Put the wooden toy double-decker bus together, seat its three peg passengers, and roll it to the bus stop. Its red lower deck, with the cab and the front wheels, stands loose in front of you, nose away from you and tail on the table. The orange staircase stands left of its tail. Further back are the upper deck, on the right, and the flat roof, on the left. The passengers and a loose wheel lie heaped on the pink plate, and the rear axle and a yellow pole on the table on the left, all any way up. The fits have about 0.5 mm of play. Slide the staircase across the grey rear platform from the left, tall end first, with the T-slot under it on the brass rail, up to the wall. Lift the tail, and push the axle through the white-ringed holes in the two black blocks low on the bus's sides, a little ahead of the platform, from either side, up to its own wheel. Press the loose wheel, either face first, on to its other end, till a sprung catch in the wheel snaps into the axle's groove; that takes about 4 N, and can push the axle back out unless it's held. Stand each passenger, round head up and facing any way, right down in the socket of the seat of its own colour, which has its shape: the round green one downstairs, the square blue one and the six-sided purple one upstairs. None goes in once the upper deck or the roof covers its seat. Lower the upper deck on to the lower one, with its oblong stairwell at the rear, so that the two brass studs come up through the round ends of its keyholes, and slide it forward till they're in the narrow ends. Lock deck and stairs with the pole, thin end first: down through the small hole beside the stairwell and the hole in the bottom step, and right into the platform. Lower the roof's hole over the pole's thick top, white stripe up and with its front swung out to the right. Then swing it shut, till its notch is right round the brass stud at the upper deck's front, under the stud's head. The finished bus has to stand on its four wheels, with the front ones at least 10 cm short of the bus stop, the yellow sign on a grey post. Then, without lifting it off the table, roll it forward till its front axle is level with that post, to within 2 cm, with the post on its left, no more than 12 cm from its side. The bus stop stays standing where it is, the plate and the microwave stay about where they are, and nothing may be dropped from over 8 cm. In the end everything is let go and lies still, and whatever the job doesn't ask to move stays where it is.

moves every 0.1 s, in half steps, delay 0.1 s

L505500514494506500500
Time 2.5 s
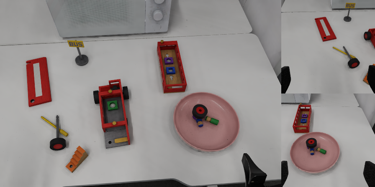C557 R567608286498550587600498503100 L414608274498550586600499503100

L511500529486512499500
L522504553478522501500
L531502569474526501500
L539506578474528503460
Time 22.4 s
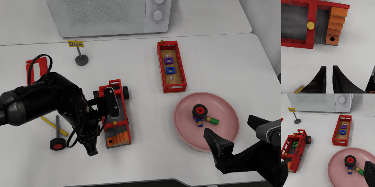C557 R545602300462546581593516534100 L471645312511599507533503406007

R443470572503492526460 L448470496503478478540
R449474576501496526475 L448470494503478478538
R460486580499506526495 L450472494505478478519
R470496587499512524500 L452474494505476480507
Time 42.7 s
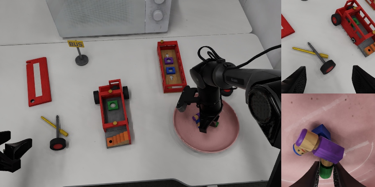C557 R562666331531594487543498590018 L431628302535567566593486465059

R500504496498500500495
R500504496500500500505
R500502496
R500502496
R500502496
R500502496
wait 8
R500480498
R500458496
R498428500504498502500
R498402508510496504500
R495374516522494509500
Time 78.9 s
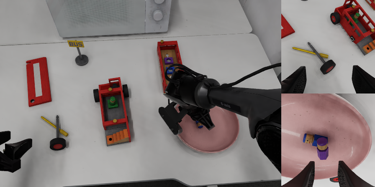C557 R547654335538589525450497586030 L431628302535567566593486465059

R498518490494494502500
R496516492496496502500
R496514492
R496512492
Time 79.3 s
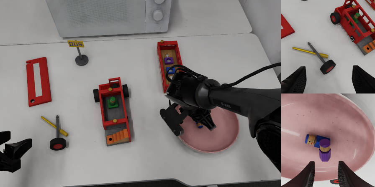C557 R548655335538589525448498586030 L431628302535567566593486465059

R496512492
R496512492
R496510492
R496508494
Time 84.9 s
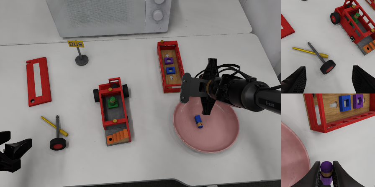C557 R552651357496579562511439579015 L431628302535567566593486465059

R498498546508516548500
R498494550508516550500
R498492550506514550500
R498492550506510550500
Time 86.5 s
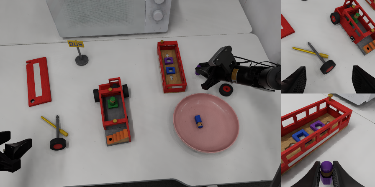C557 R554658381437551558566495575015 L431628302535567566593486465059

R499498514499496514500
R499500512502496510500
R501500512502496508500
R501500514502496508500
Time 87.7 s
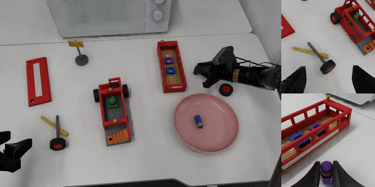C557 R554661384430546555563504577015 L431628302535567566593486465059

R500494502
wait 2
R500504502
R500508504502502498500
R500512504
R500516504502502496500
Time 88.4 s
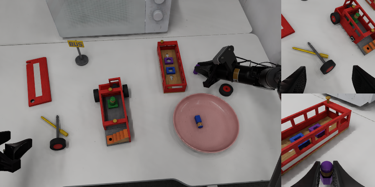C557 R554660384430545555563503578015 L431628302535567566593486465059

R500514502
R500510502
R500508502
R500508502
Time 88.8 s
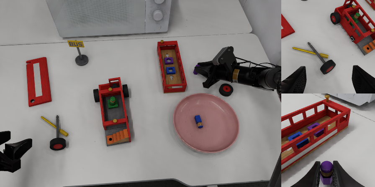C557 R554661385430545556563502577015 L431628302535567566593486465059

R500508502500502498514
R500508500500502498514
R500506500500502498509
R500506498
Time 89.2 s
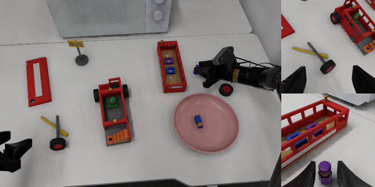C557 R555661385431545556564501577028 L431628302535567566593486465059

R498504498
R496504496
R496502498
hold
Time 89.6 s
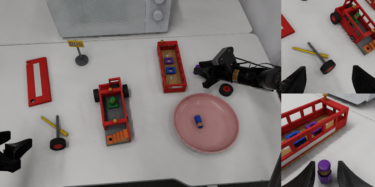C557 R554662385431546557564501577028 L431628302535567566593486465059

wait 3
R502468498
R502438494500500502500
R500406494502506500500
R500388494504512496500
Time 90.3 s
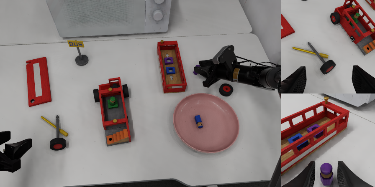C557 R554658384432546557565502576028 L431628302535567566593486465059

R502414496507522486500
R502446500509530480500
R504474502511534472500
R506486504511534468500
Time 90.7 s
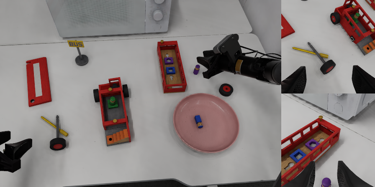C557 R554646384442548566573495568028 L431628302535567566593486465059

R508490506508532464500
R508492506506530464500
R510494506502528462500
R510498504498526460500
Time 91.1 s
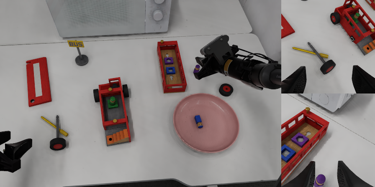C557 R554646384465556575581478554028 L431628302535567566593486465059

R508502502490522462500
R504508500482520463500
R506506504477520467500
R508498510477520469500
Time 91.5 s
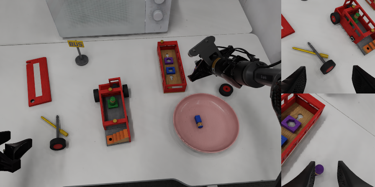C557 R555650383488568572580464548028 L431628302535567566593486465059

R508500510471518477500
R508510506465516482500
R504518500458512492500
R502518500456508502500
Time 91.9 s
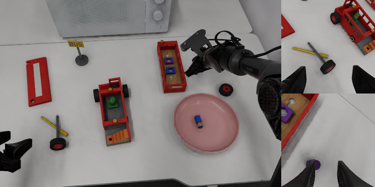C557 R556652384504580560579461547028 L431628302535567566593486465059

R500514500457502512500
R498512500459496518500
R502510500465492524500
R504510500471490529500
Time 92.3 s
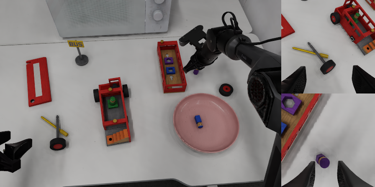C557 R555655384499593538582479554028 L431628302535567566593486465059

R504510502481492523500
R502508504489494516500
R502508506494496510500
R504508508496498508500
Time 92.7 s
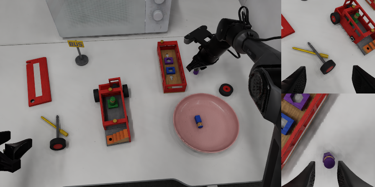C557 R554659383486596526581496559028 L431628302535567566593486465059

R506502508
R508496508
R508494508
R508492508
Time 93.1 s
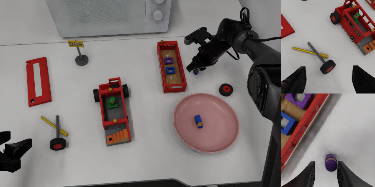C557 R554660383483596523581500559028 L431628302535567566593486465059

R508490508
R508492506
R504496504
R502498502
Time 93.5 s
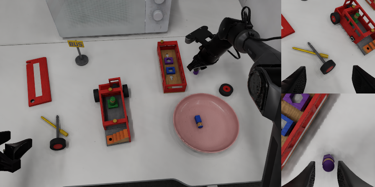C557 R555660383483596524581499559028 L431628302535567566593486465059

hold
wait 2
R502504502502496500500
R502508502504492502500
R502514502504494502500
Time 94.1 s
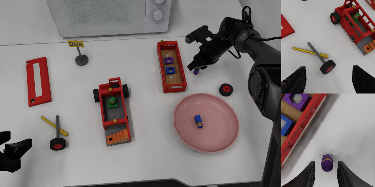C557 R555659384483595524580499560028 L431628302535567566593486465059

R502520502
R500520500
R500518498
R500516498
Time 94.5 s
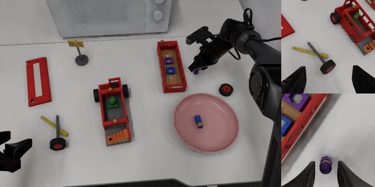C557 R555661384481595526579499562028 L431628302535567566593486465059

R500512498
R500510498
R500510498
R500510496
R500510498498500500482
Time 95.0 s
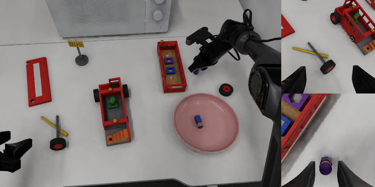C557 R555661384481595526579499562028 L431628302535567566593486465059

R500508498498500500482
R500504498500500500491
R500502500500500500495
R500502500500500500495
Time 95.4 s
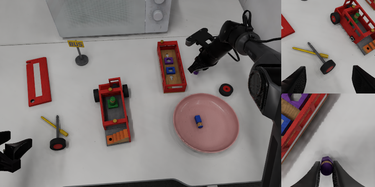C557 R555662384481595525579499562015 L431628302535567566593486465059

R500502500500500500495
R500502500500500500505
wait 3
R500478498
R500456498
R500428496
R500402498
R492390508506508492500
R483396511511518484500
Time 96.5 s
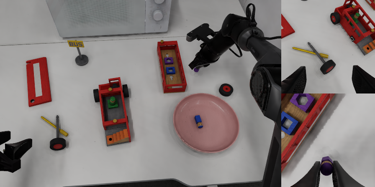C557 R555653384481595524579500561015 L431628302535567566593486465059

R467422521517526479500
R453446528523530479500
R438456535531530481500
R430456541539528486500
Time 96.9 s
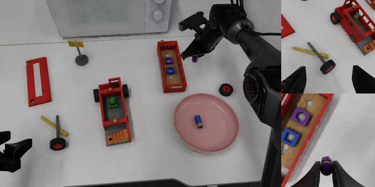C557 R549647387495595532585487551015 L431628302535567566593486465059

R451462530530520491500
R447466526532514499500
R439470525534512502500
R437470525534512504500
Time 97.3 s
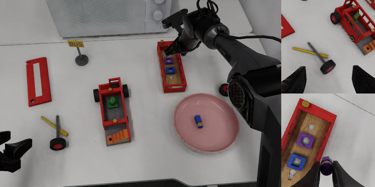C557 R539645391504589546589476539015 L431628302535567566593486465059

R443492521528506503500
R459514516520502503500
R473528513514502503500
R484530509508502500500
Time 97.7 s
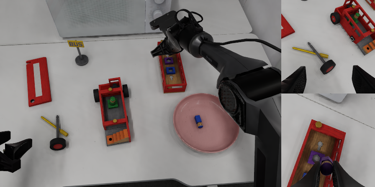C557 R531646394504582558590472533015 L431628302535567566593486465059

R490524508506502500500
R492516506
R494512506
R496510506
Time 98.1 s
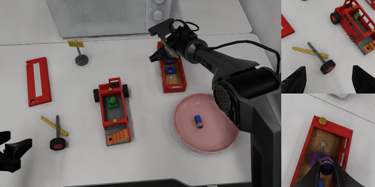C557 R530653394505581559591472531015 L431628302535567566593486465059

R496508506
R496506506
R496506506
R496504504
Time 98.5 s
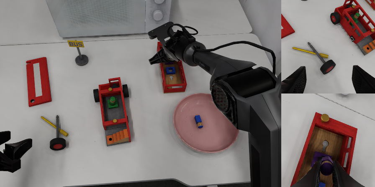C557 R530656394505581559591472531015 L431628302535567566593486465059

R498498504
R498492504
R498488504
R498488504
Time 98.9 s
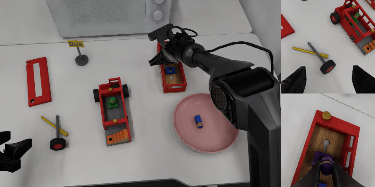C557 R530657394505581559591472531015 L431628302535567566593486465059

R498488504
R496490504
R496490502
R496492502
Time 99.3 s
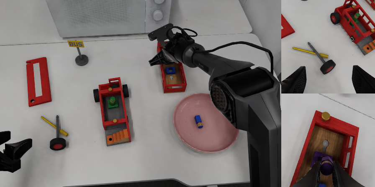C557 R530657395505580559591471531015 L431628302535567566593486465059

R498492502
R500492502
R500494502
R500494502
R500494502
R500494502
R500496502
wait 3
R500502502
R500508502
R498512502
R498518502500498502500
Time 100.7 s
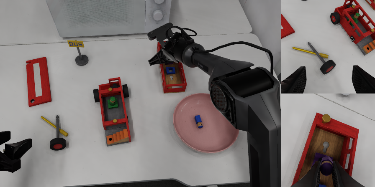C557 R529656395505580560591471531015 L431628302535567566593486465059

R498518502
R500518500
R502520496
R502520496
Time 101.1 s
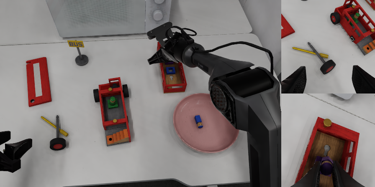C557 R528656396503579561591472531015 L431628302535567566593486465059

R500520492
R498518490
R498518490
R499518488
R498516490
R498516492
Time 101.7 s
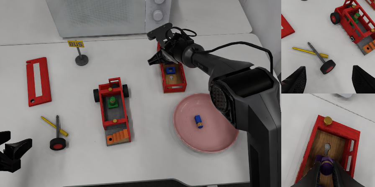C557 R528657395504579561591472531015 L431628302535567566593486465059

R498512494
R498512494
R500512494
R500510494
R500508496
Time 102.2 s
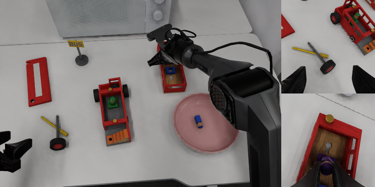C557 R528657395504579561591472531015 L431628302535567566593486465059

R500506498
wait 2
R500498500
R502494500
R502490500
R504488500
R506490502
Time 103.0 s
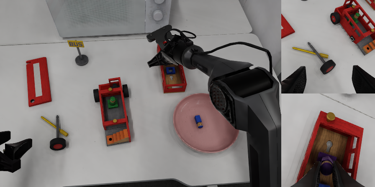C557 R528658394504580560591472532015 L431628302535567566593486465059

R508492504498502498500
R510492504
R508492504
R506494504
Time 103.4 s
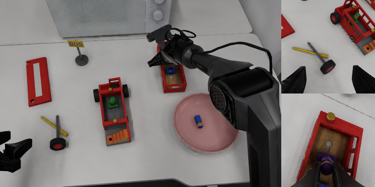C557 R528658394504580560590472532015 L431628302535567566593486465059

R506494504
R506494504
R506494504
R504494502
R504498502
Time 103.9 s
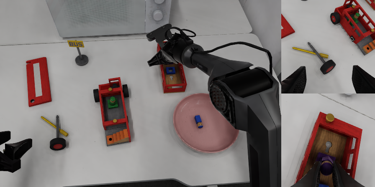C557 R528657395504580560590471532015 L431628302535567566593486465059

hold
hold
hold
hold
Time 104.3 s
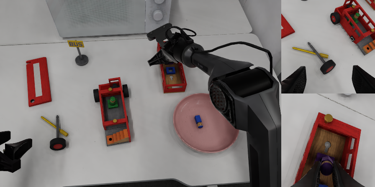C557 R529657395504580560590471532015 L431628302535567566593486465059

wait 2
R500504500
R500506502
R500510502
R500512502502500502500
R500506502
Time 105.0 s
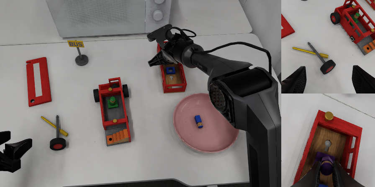C557 R529658395505581559590471532015 L431628302535567566593486465059

R500502504
hold
R498504500
R496504496
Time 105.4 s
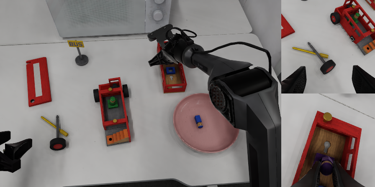C557 R529658395504580560591472531015 L431628302535567566593486465059

R492502494
R492502494
R492500492
R494502492
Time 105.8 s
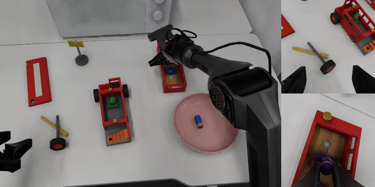C557 R529659395504580560591472531015 L431628302535567566593486465059

R494502494
R494502494
R494502494
R494500494
R496500494
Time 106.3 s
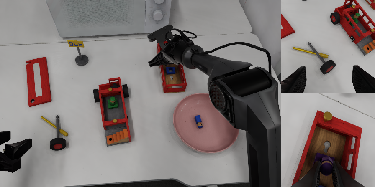C557 R529659395504580560591472531015 L431628302535567566593486465059

R498500496
hold
hold
hold
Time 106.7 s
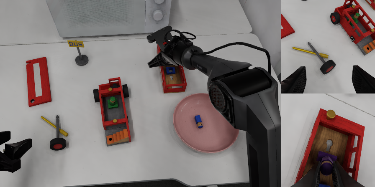C557 R529659394504580560591472531015 L431628302535567566593486465059

R502498500498500500500
R504500500494500502500
R504500500492500502500
R502500500492500504500
R504502502492500504500
R504502504490500504500
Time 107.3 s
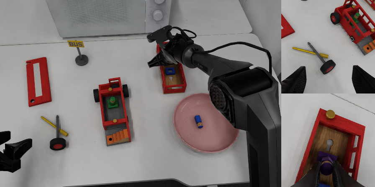C557 R528659394503582557591474533015 L431628302535567566593486465059

R504502504490500504500
R504504506490500504500
R504506506490502504500
R504506506490500504500
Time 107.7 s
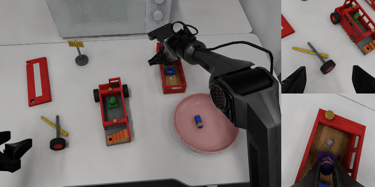C557 R528659394501585553591478534015 L431628302535567566593486465059

R504506504490500506500
R504506504492500506500
R504506504490500506500
R502508504490500506500
